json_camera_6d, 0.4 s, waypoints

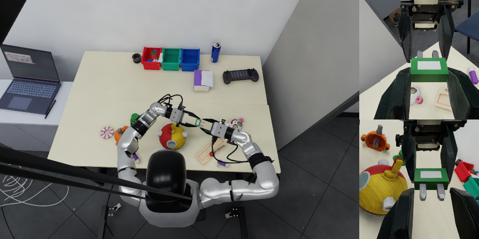R 101 20 880, -84 -30 45, 32 -95 -5, 33. L 70 10 889, 95 31 2, -31 95 5, 32. Camera 1058, -2 -47 -88
{"right": {"position": [0.101, 0.020, 0.880], "rotation": [-0.445, -0.106, -0.889, 0.317, -0.947, -0.046], "gripper": 0.033}, "left": {"position": [0.070, 0.010, 0.889], "rotation": [0.003, 0.054, -0.999, -0.314, 0.948, 0.050], "gripper": 0.032}}

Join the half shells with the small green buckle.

{"right": {"position": [0.118, 0.027, 0.872], "rotation": [-0.445, -0.106, -0.889, 0.317, -0.947, -0.046], "gripper": 0.033}, "left": {"position": [0.070, 0.010, 0.889], "rotation": [0.003, 0.054, -0.999, -0.314, 0.948, 0.050], "gripper": 0.000}}
